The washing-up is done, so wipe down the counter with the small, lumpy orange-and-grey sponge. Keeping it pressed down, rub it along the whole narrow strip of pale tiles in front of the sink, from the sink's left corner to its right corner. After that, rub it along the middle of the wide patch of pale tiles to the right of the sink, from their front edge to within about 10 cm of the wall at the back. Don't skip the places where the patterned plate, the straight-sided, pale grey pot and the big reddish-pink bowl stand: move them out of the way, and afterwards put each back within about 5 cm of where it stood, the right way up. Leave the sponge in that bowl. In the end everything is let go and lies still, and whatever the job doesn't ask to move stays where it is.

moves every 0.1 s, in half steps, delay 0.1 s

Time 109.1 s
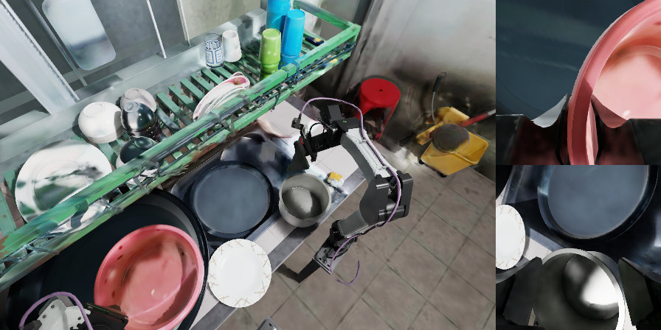C558 R538691383419558504536544582086 L417671261450565557558477578019

R551520548523506503500
R562524557524510505500
R550526547520508503500
R550530544520506503500
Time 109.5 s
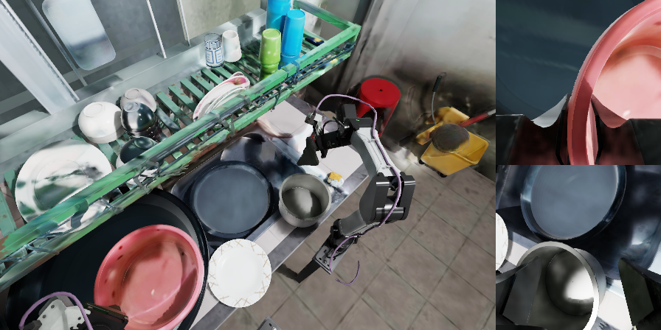C558 R548691389418555516542538582086 L417671261450565557558477578019

R554534548523508503500
R568536557525512503500
R553534549523510501500
R554538548528508501500
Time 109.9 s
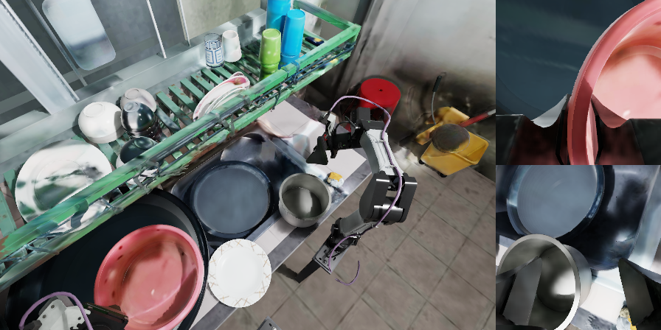C558 R558692393419552526548535580086 L417671261450565557558477578019

R561544547531510501500
R577548549534516501500
R558536544531510498500
R552538531534510495500
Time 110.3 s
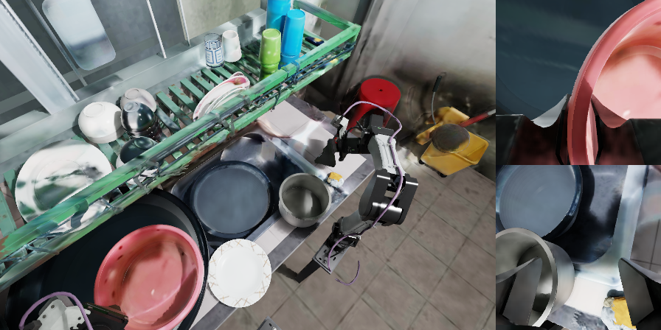C558 R569697396421549537556531577086 L417671261450565557558477578019

R556544518538512494500
R569554509540516495500
R573550505544518491500
R566550503546514490500
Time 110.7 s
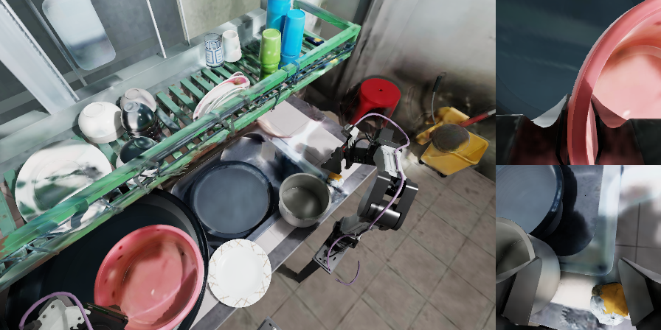C558 R578704394425544549564527572086 L417671261450565557558477578019

R558548497543512487500
R547536503539506485500
R538532505536504485500
R532530508533502485500
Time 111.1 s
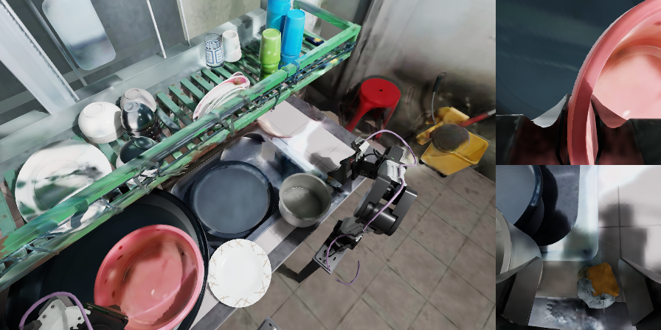C558 R586711390431539561571519568086 L417671261450565557558477578019

R527532505529502487500
R525528506526502486500
R521526508523500486500
R521524508522500488500
